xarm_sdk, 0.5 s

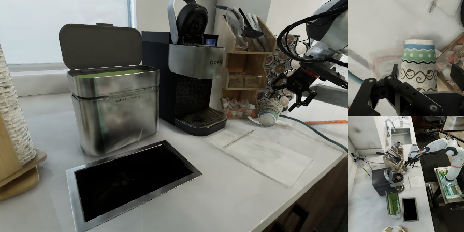R 573 -227 89, 30 28 -91, 79 46 40, 83. Camera 277 486 319, 74 -53 -41, -57 -82 5
arm.set_servo_cartesian([573.1, -227.5, 89.3, 156.2, -4.9, 122.0])
arm.set_gripper_position(800)

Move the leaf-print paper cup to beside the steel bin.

arm.set_servo_cartesian([580.4, -222.8, 67.2, 156.1, 0.5, 118.2])
